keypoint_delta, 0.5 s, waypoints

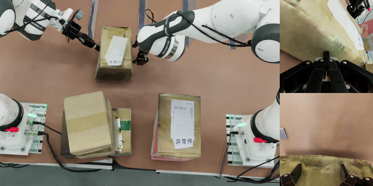R -19 1094 554, -52 86 2, 3 4 -100, 78. L -183 1072 573, 78 49 -38, 15 -74 -66, 1. Camera 1160, 1 95 31, 100 -1 0

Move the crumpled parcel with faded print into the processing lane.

R473504507487494501491494492 L520511496499496495502491488
